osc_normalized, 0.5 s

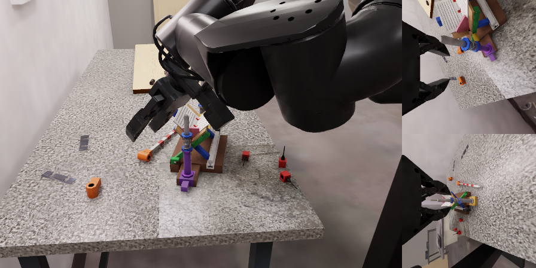R 402 -168 164, -3 70 -71, -100 -4 0, 37. L 496 128 137, 59 -10 -80, 35 92 15, 72. Camera 242 755 499, 16 -86 -48, -98 -18 0

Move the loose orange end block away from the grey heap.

[0.000, 0.000, 0.000, 0.000, 0.000, 0.000, 0.27, 0.291, 0.229, -0.204, -0.116, 0.261, 0.491, -0.43]
